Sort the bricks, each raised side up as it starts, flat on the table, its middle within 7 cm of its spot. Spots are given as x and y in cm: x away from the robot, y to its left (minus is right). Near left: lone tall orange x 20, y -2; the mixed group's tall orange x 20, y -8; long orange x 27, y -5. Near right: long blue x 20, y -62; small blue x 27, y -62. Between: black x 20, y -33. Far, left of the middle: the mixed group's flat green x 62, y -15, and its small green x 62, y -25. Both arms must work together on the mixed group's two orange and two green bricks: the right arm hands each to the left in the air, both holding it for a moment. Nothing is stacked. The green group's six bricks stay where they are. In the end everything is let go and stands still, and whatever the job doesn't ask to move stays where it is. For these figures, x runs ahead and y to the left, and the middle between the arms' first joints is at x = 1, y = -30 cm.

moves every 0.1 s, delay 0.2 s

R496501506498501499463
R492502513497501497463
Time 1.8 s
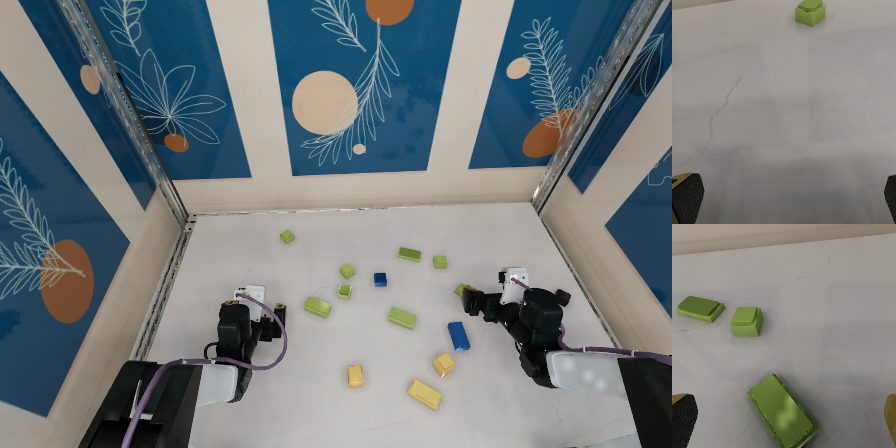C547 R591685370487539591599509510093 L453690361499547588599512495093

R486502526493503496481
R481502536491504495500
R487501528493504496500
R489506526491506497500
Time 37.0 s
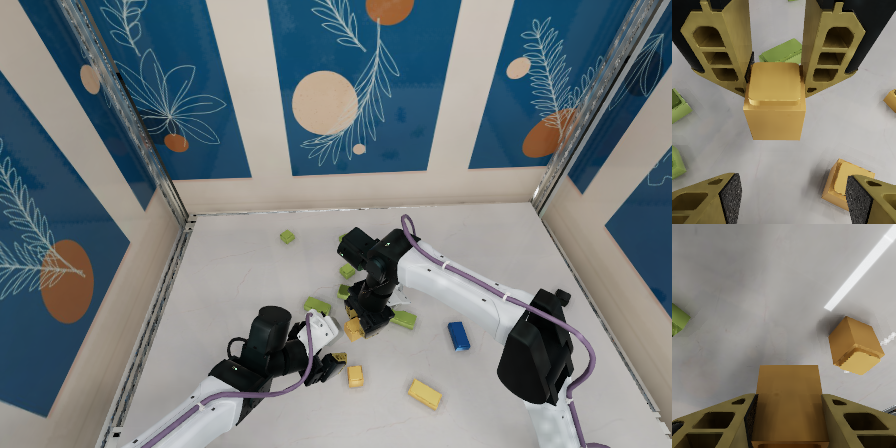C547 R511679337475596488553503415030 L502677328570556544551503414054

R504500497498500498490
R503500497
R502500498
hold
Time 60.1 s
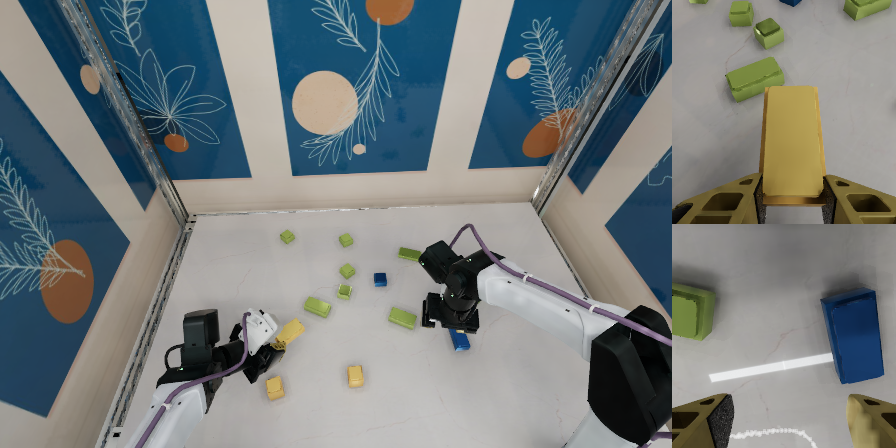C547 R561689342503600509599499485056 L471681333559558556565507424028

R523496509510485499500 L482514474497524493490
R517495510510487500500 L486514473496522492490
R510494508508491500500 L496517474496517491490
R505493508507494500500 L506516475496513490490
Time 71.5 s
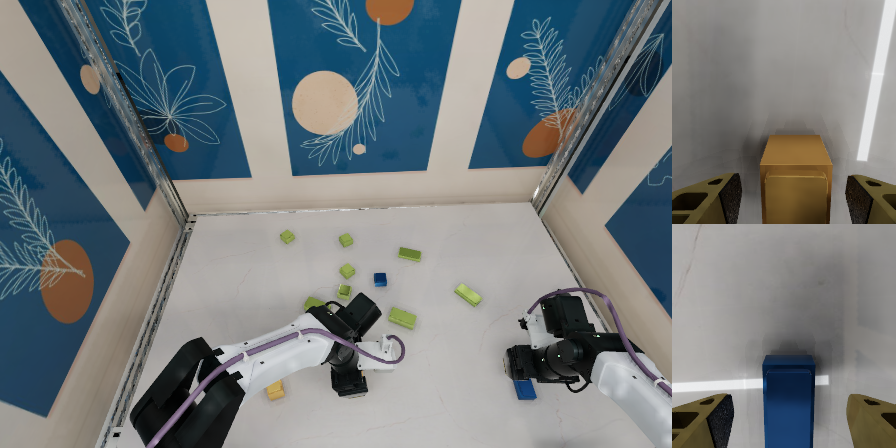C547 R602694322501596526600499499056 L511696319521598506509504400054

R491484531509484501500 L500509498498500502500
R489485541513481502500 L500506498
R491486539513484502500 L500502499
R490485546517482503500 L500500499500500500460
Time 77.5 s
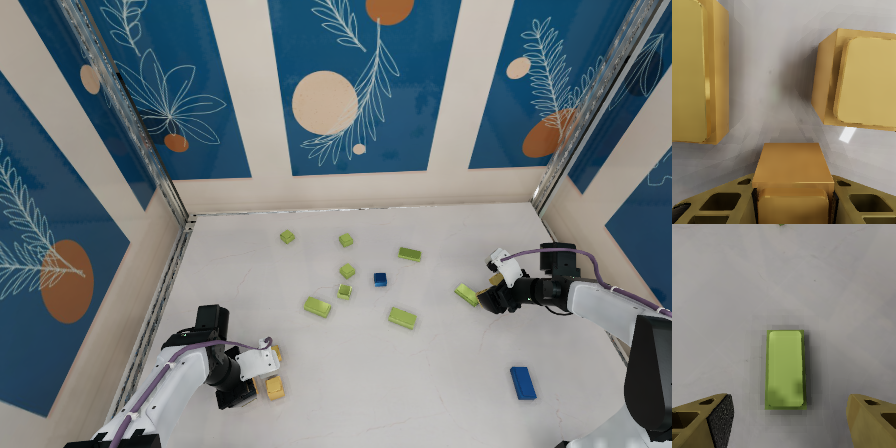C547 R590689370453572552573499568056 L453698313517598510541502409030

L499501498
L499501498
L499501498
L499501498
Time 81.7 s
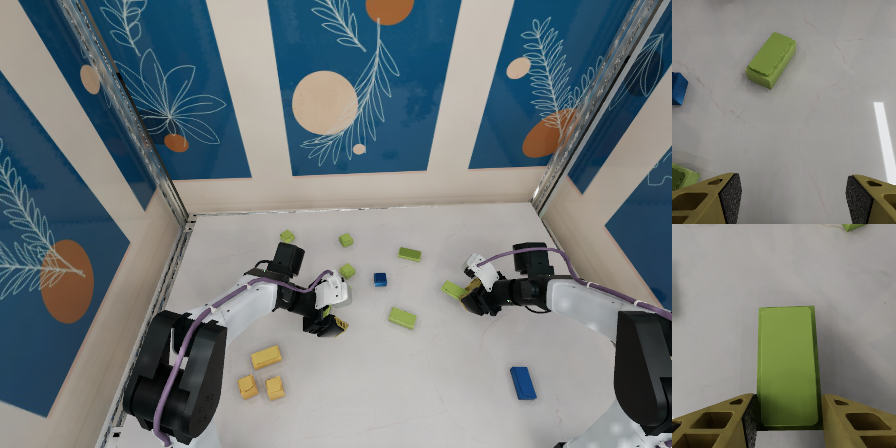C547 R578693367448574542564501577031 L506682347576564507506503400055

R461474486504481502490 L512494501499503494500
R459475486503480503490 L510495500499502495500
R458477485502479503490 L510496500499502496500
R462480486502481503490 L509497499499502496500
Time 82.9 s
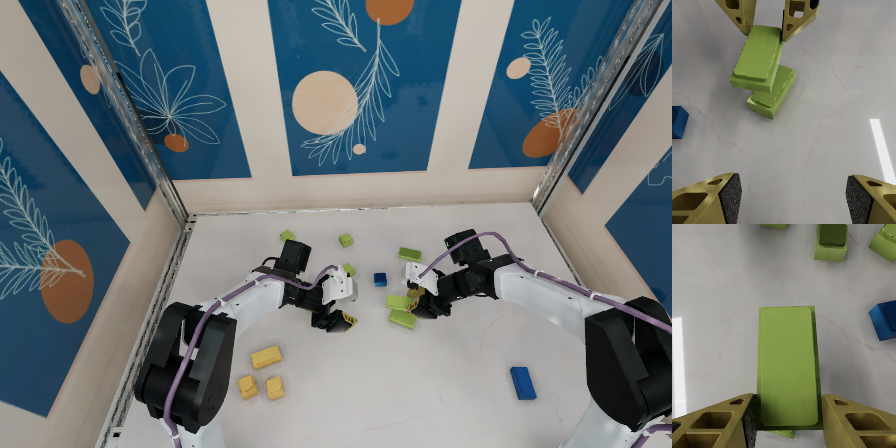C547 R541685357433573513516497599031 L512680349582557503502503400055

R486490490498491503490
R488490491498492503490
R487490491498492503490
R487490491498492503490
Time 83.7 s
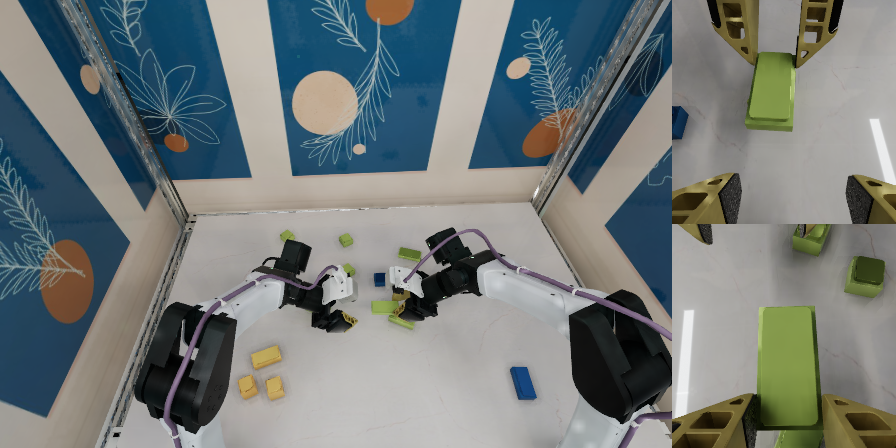C547 R532684354432573505503496600031 L512680349582557503502503400055

R497492493497496503490
R497492494498496503490
R497492494497496503490
R497492494498496502490
R498493495498497502490
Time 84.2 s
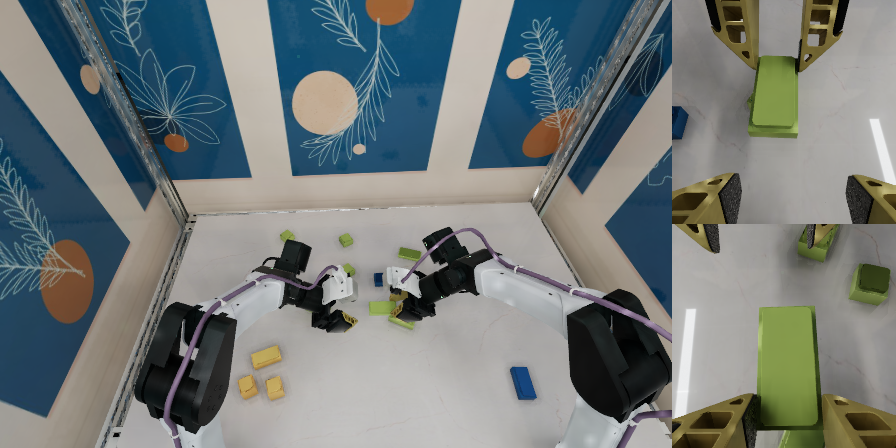C547 R531684354432573503501496600031 L512680349582557503502503400055

R499495496
R500497497
hold
hold
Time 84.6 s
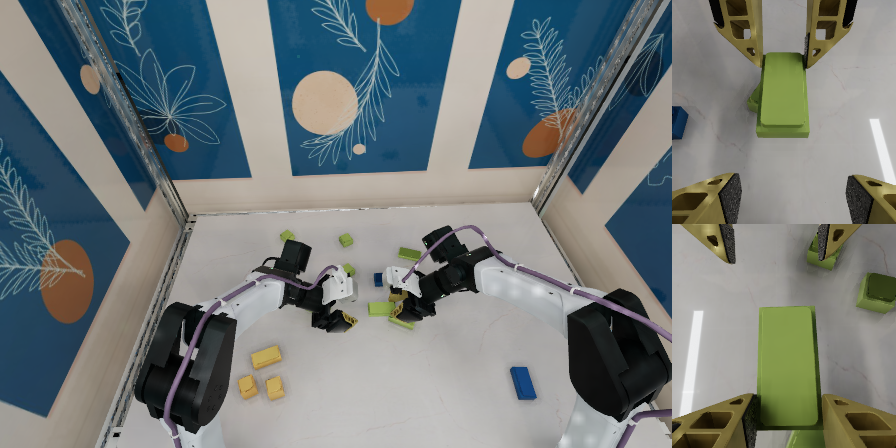C547 R530683352431572500498498600031 L512680349582557503502503400055

hold
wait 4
L508501501
L514502501
L517502502
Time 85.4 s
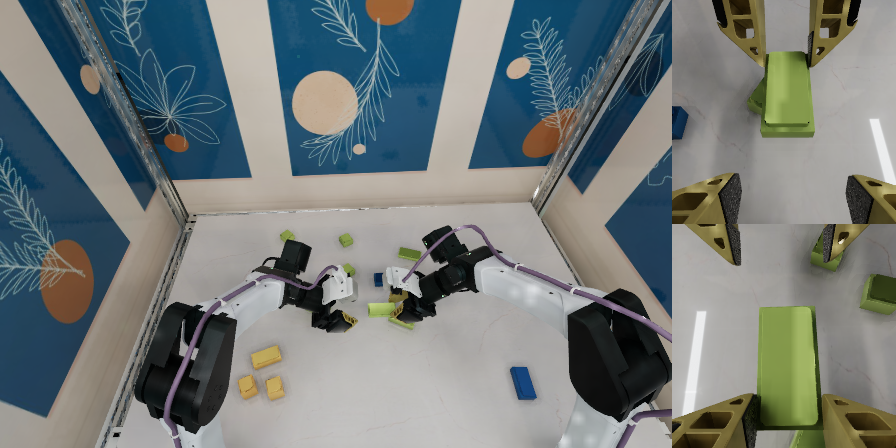C547 R530682352430572499497499600031 L512680348582557503502503400055

L516502505
L512502508501497501500
L510501510502496501500
L510500510502497500500
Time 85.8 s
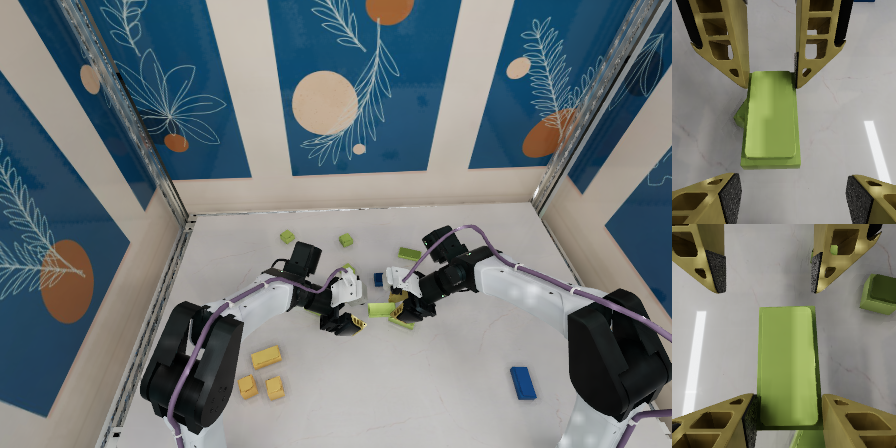C547 R530682352430572499497499600031 L517680346583556500500501400055

L508500510502497500500
L508501509502497501500
L509500510502497501500
L508500509502498501500
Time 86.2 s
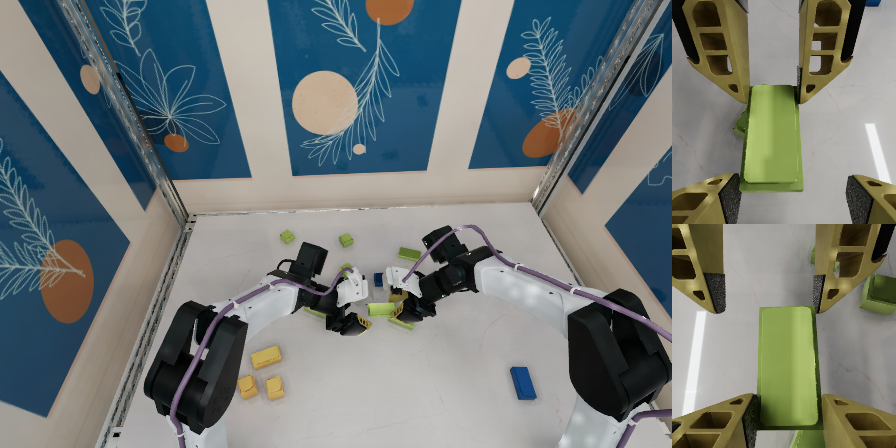C547 R530682352430572499497499600031 L520680347583556501501501400055

L505500510502498501500
L503498511503498500500
L502497510503498500500
L502497510503498500500
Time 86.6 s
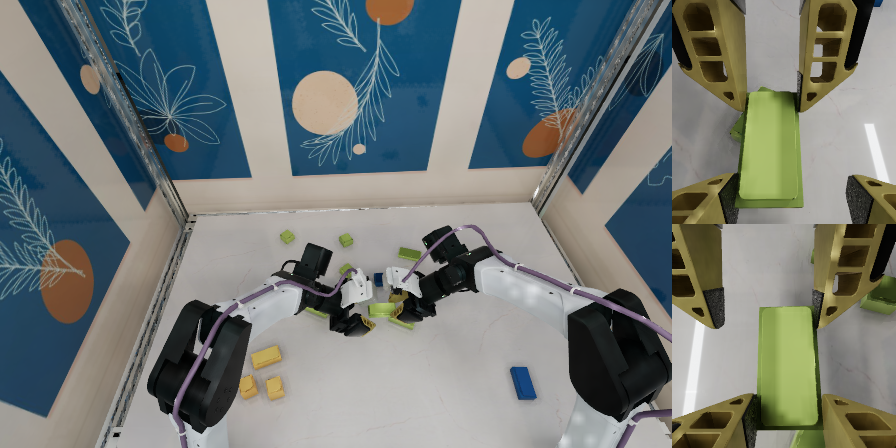C547 R530682352431572499497499600031 L522681347582557501501500400055

L502497510503498500500
L502498509503498500500
L501499506
L500500503
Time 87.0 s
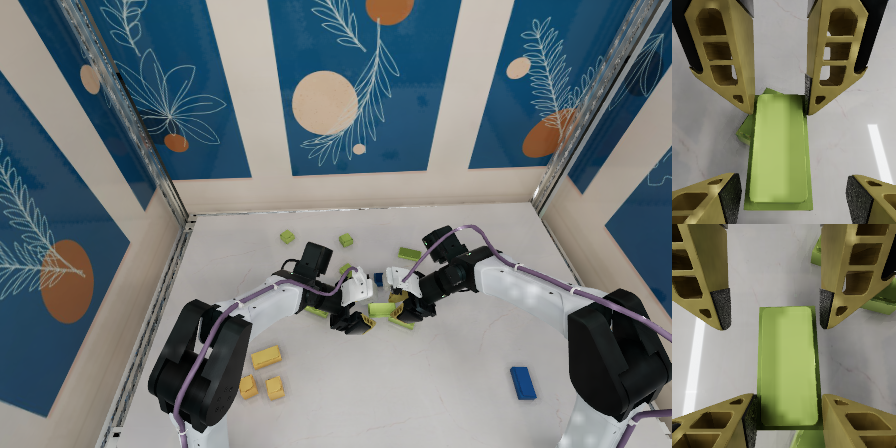C547 R530682352431572499497499600031 L522681348582557502502501400055

hold
hold
hold
hold
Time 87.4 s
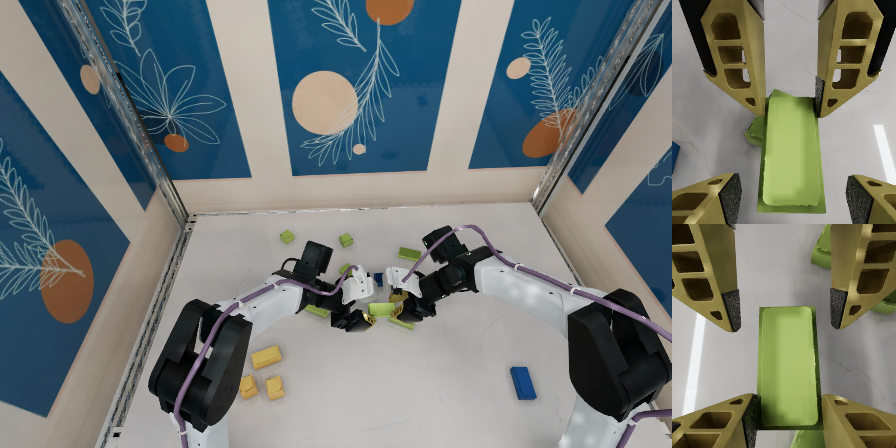C547 R530682352431572499497499600031 L522680349582557504503503400055

L500500499499501500460
L500500499499500500460
L500500499499500500464
L500500499499500500469
L500500499499500500469
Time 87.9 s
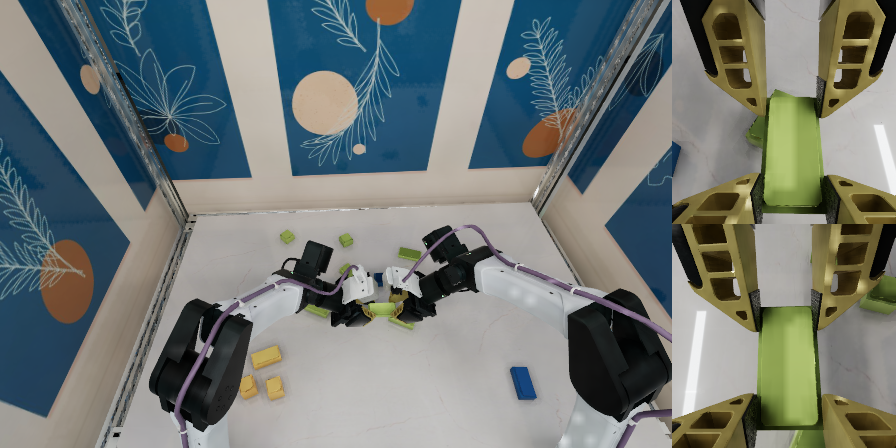C547 R530682352431572499498499600031 L522680349582557505503503400031

L500500499499500500469
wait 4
R500500500500500500526
R500500500500500500526
R500500500500500500523
hold
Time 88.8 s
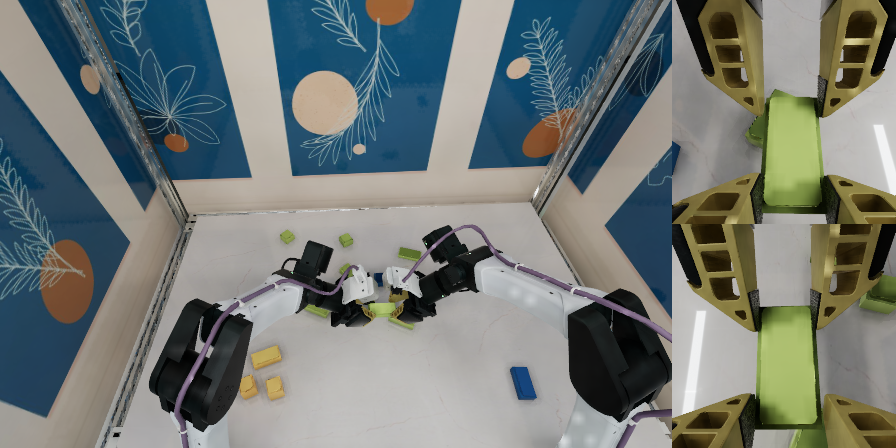C547 R530682352431572499498499600044 L522681349582557504503503400031

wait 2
R508496501 L490500499
R516492503 L480500499
R514492516500499498500 L470501509500496500490
R511494530501499497500 L463501518500492500490
R505500533500497496500 L464500520501491499490
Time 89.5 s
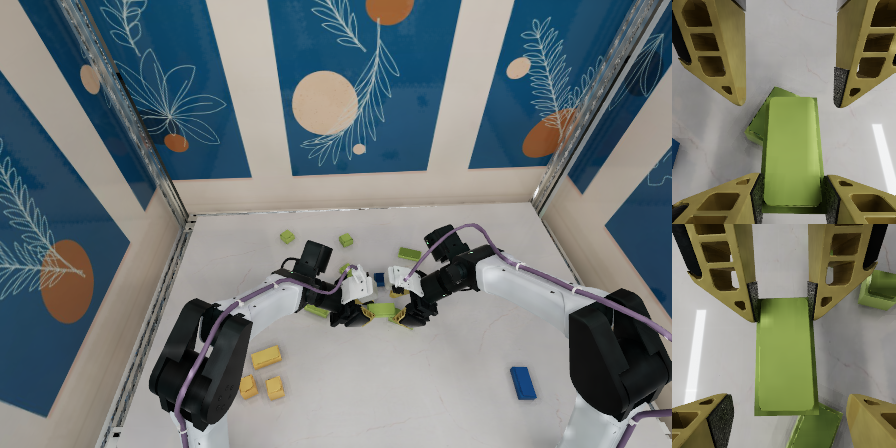C547 R532682353431572499498499600056 L521681350582557505504502400031

R500519532496497494500 L470500522500490499490
R499531529493497491500 L474501526500488499490
R496532532493498491500 L476502532501486499490
R495530534494498491500 L476502540502483499490
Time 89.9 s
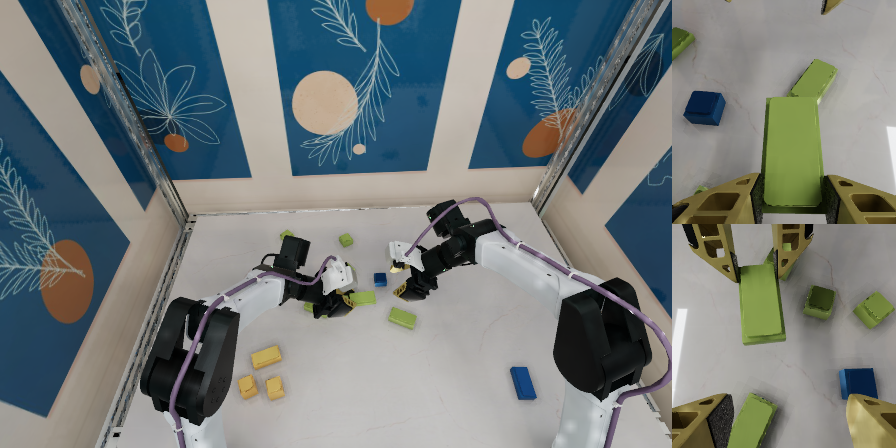C547 R531675366431573503497493600056 L510681357581558514515502401031

R495531534494498491500 L475502547503481500490
R496532529494498491500 L477499548504481500490
R499535519493499492500 L476497551505480500490
R501537510492499492500 L475497553505479500490
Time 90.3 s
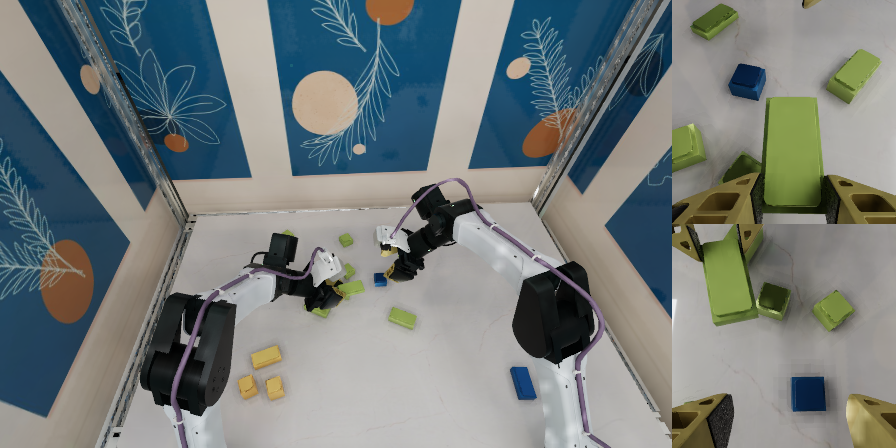C547 R527678381435576504496492600056 L504683366578558523529498404031

R502536505492499493500 L476498550505480501490
R502532501493498494500 L474498551505480501490
R503529496493498495500 L473498552505479501490
R504526494493499496500 L474497550505480501490
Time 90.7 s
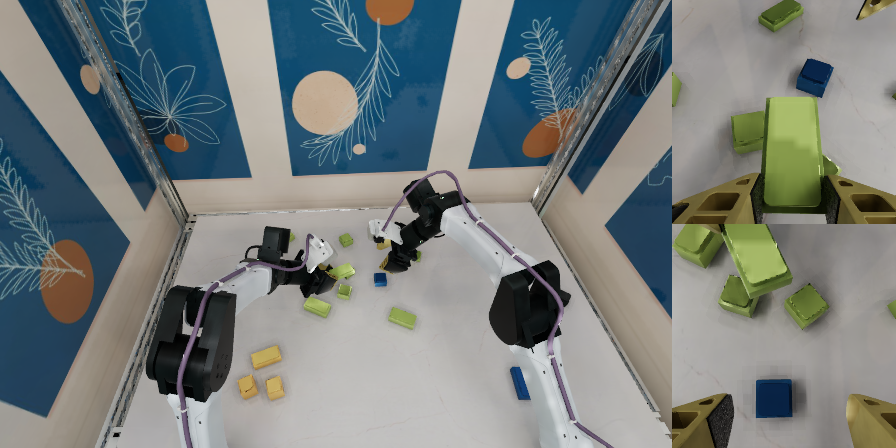C547 R526682388438578503496492600056 L499684378573558536545498411031

R503524495494499497500 L472497551505479501490
R503524496495499497500 L471497552505478501490
R502524496495499497500 L472497550506479501490
R502522496495499497500 L470500551506478502490
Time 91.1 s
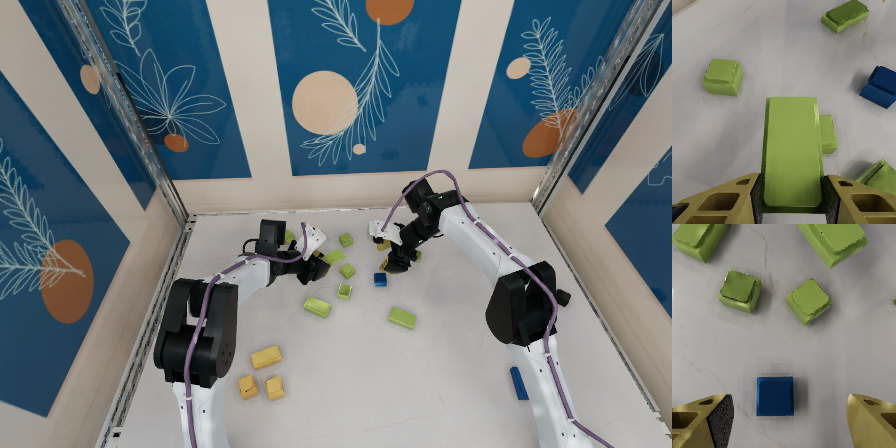C547 R526683387439579502495494600056 L493685390566559547560498420031

R502516497496499498500 L469502551506477502490
R501507498 L470503550506478502490
R500498500 L471508544506480501490
R499495501 L474511538506483501490
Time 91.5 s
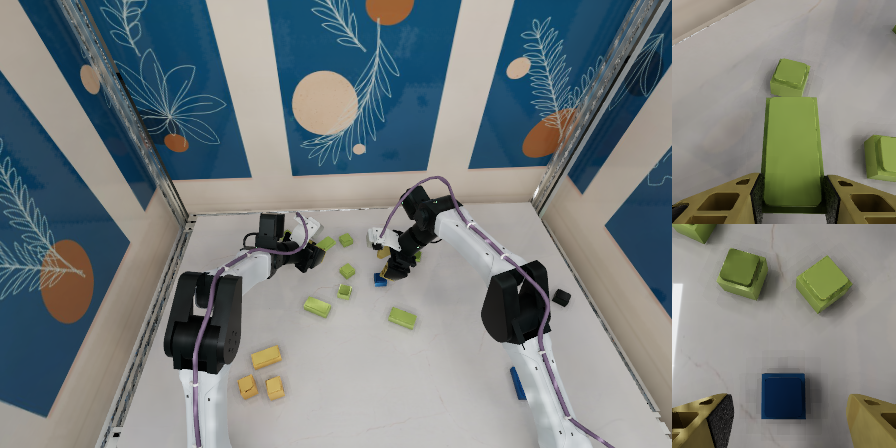C547 R527690386441581497495500600056 L488688402556560558573498431031

R500495501 L477511532506486501490
R500496500 L481509525507489501490
R500497500 L484505520508492501490
R499497500 L486501518508494501490
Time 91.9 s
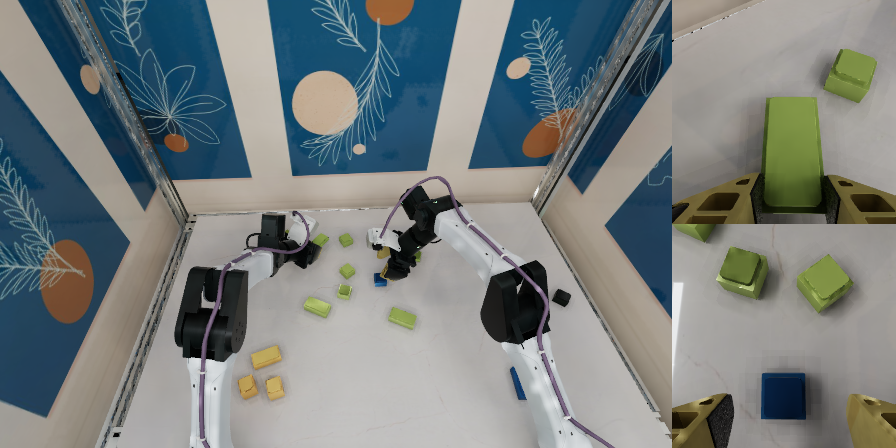C547 R527690386441581497494499600056 L484694409548561563580498440031

R499497500 L487500515508495502490
R499497500 L487502513507495502490
L487502513507495502490
L487504512507496502490
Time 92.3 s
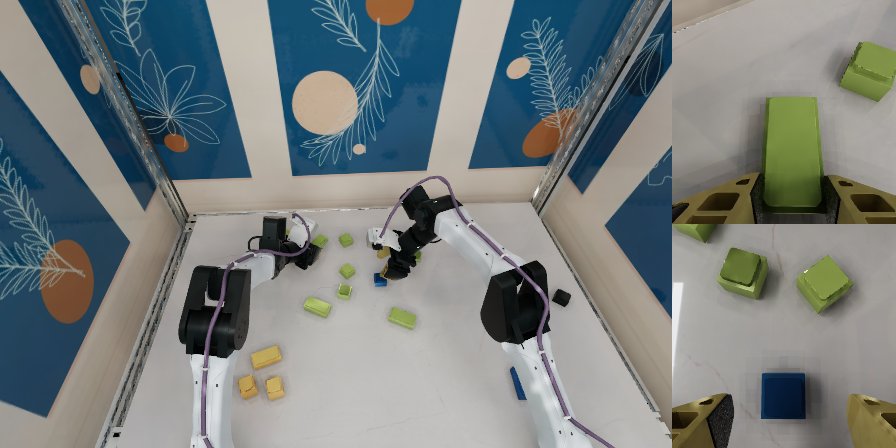C547 R527689386441581497494499600056 L483698411547561564582498443031

L487506511506496501490
L487506510506496501490
L488503509505496502490
L488501509505496502490
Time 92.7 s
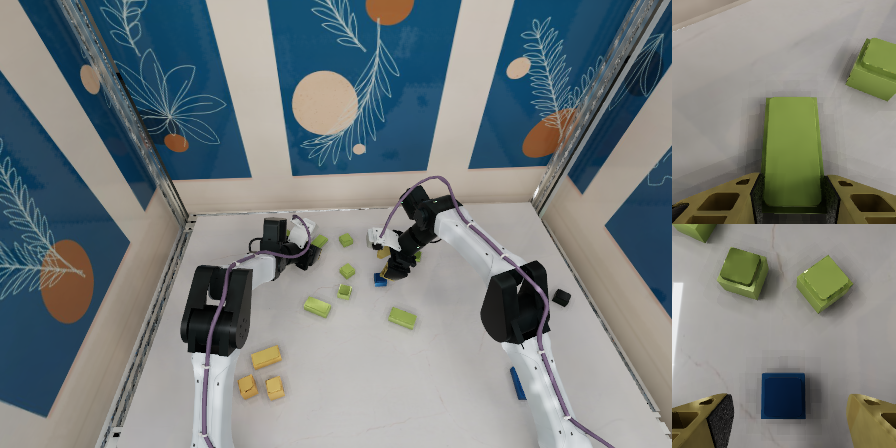C547 R527689386441581497494499600056 L483699412546560565582499443031

L488500508505496502490
L488500508505496502490
L488499508505496501490
L488500508505496501490
L489500507504496501490
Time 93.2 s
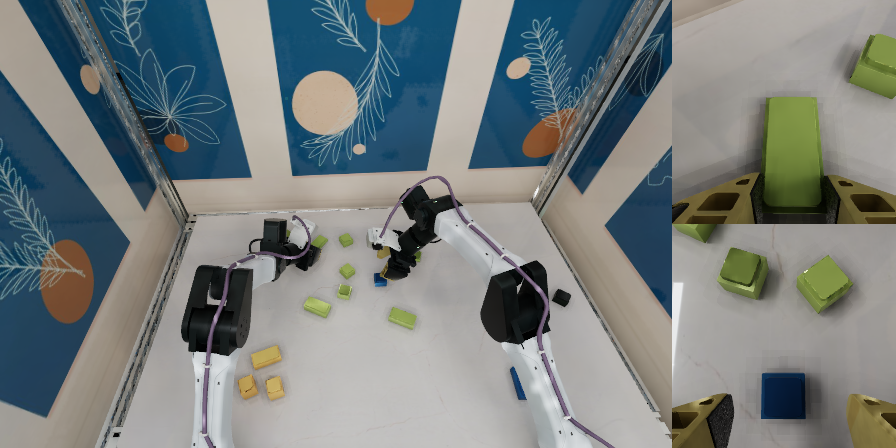C547 R527689386441581497494499600056 L483700412546560566582499443031

L491502504503497501490
L496503501
hold
hold
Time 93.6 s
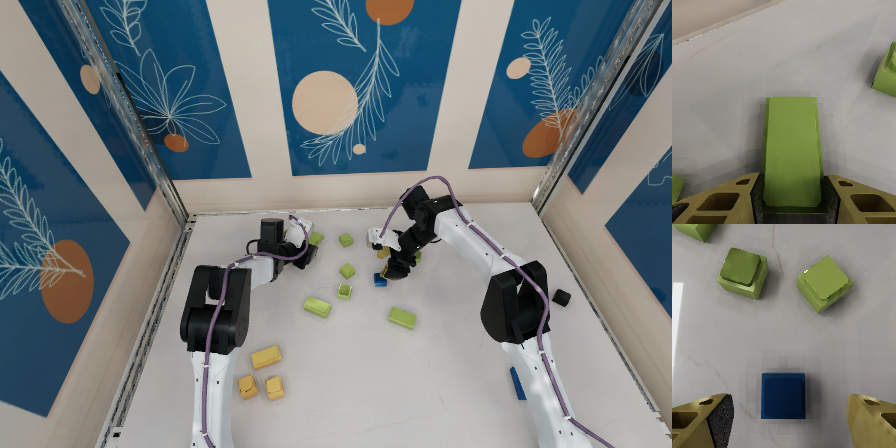C547 R527689386441581497494499600056 L480699414543557570584502446031

hold
hold
hold
hold
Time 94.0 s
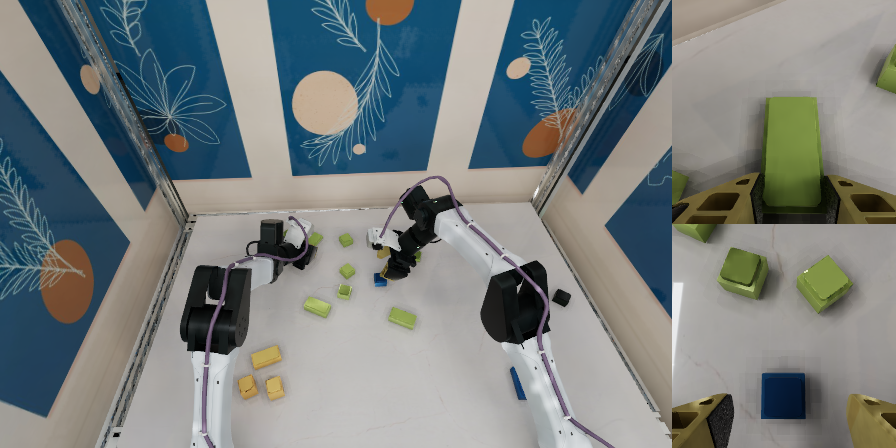C547 R527689386441581497494499600056 L480700415543557570584503446031

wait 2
R498505504503500501500 L501500499500500500525
R495511508505500502500 L501500499500500500525
R495521505505500502500 L501499499500500500522
R495525505505500502500 L501498500
R496521504504500502500 L500498501
R496515505505501502500 L500498501
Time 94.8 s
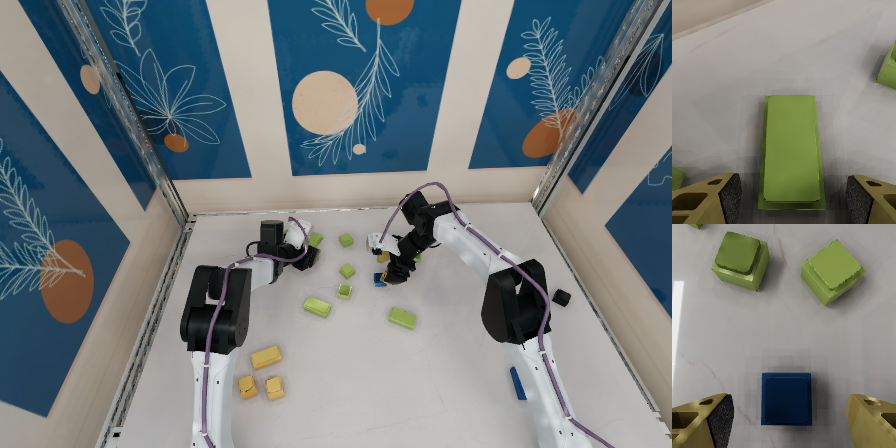C547 R528695385442581496494501600056 L480700414543557570584502446055

R496512504504501501500 L500487501
R497513501502501501500 L500476501
R497506503 L498467498
R497503503 L497458496
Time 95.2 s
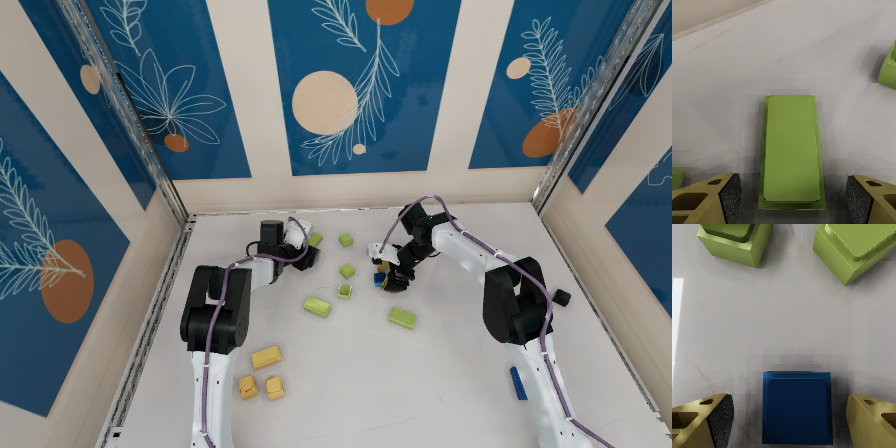C547 R528702384442581496494501600056 L480700414543557570584502446055

R497501503 L493454489
R497500503 L490454484
R497500502 L483462473
R497499501 L477472465
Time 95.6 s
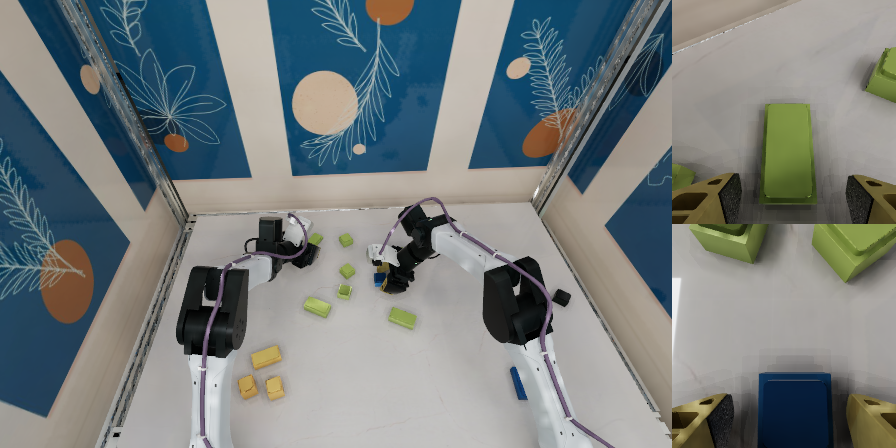C547 R528703384442581496494500600056 L480695413543557570584502446055

R498498501 L477478466
R498498500500500500460 L479477466501503500500
R499498500500499500460 L481475465503505500500
R499498500500499500464 L482475461504506499500
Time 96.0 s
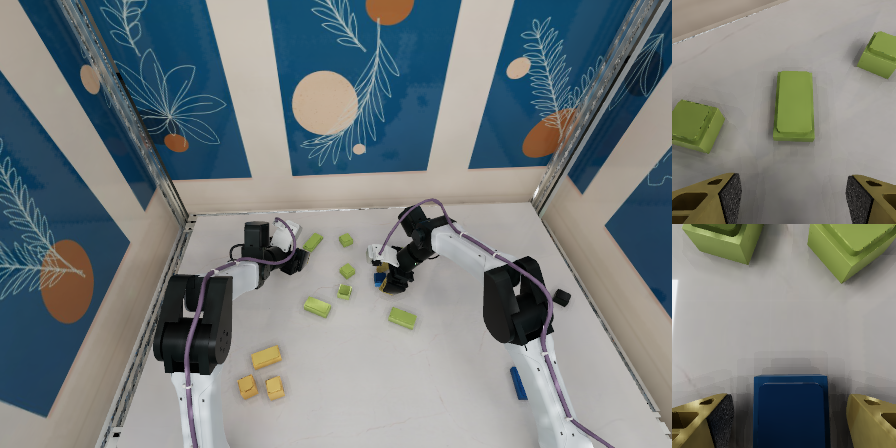C547 R527704385441581498495500600047 L472691403540560570587501450055

R500498501500500500471 L488475472505506499500
R499498501500500500471 L488474473506506499500
R499498501501500500471 L488475472507506499500
R499498501 L483477464506506499500
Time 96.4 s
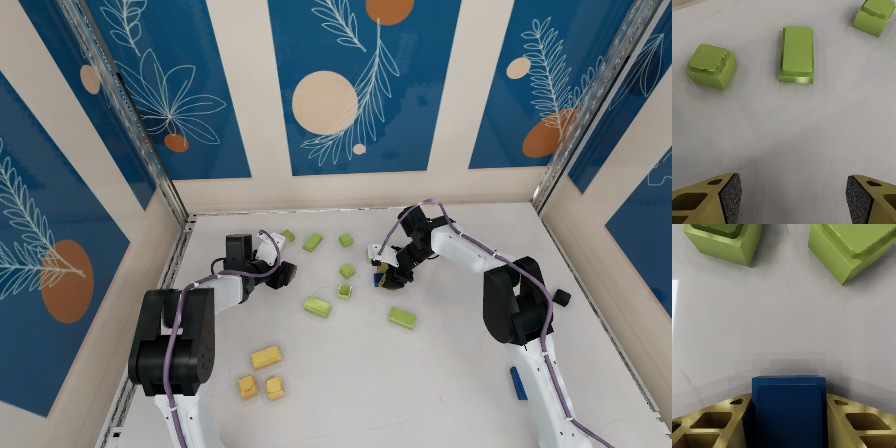C547 R527704385441581497495499600031 L465691392539562568587500451055

R499499502 L487476474507506499500
R500499501 L488475475508506499500
L489477471507507500500
L485479463506506500500
